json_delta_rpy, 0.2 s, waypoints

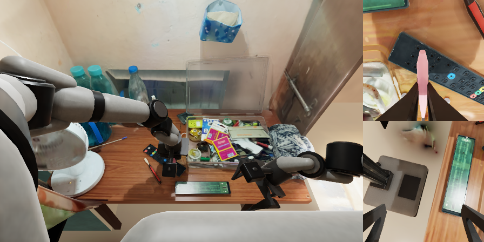R 275 -115 113, -15 62 -77, 97 25 1, 89. L 436 83 42, 10 -2 -100, 11 99 -1, 10. Base. Camera 65 61 619, 70 -1 -72, -1 -100 0

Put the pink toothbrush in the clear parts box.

{"right": {"position": {"x": -0.1, "y": 0.1, "z": 0.3}, "rotation": {"roll": -0.3, "pitch": 0.5, "yaw": 0.5}}, "left": {"position": {"x": 35.2, "y": -28.3, "z": 59.8}, "rotation": {"roll": 0.7, "pitch": -0.9, "yaw": 13.9}, "grip": 0.00}, "base": {"forward": 0.0, "left": 0.0, "turn_left": 0.2}}
